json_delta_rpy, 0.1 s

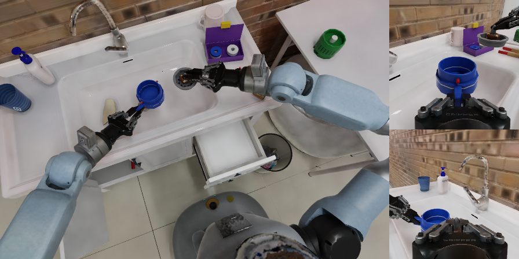R 558 -31 736, 57 77 -30, 81 -59 1, 13. L 545 145 640, 56 -71 -42, -78 -62 0, 14. Camera 201 73 1339, 28 -10 -95, -34 -94 0

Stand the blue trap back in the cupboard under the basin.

{"right": {"position": {"x": -1.6, "y": 0.6, "z": -0.6}, "grip": 0.00}, "left": {"position": {"x": -2.6, "y": -7.7, "z": 0.0}, "rotation": {"roll": 0.0, "pitch": -0.1, "yaw": -0.8}, "grip": 0.00}}
